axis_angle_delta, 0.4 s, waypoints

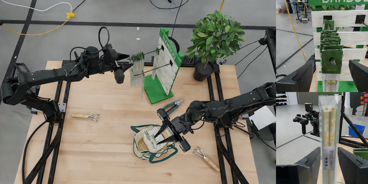R -159 -73 296, -55 83 -13, 83 55 0, 21. L 193 54 313, 40 -89 -22, -91 -41 0, 45. Camera -292 1 1032, 42 1 -91, 3 -100 0

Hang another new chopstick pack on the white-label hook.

right position: -0.7 -0.5 10.3; rotation: -0.53 0.74 0.42 10.4; gripper: 1.0
left position: -3.6 4.0 1.6; rotation: 0.08 -0.57 -0.82 7.1; gripper: 4.6
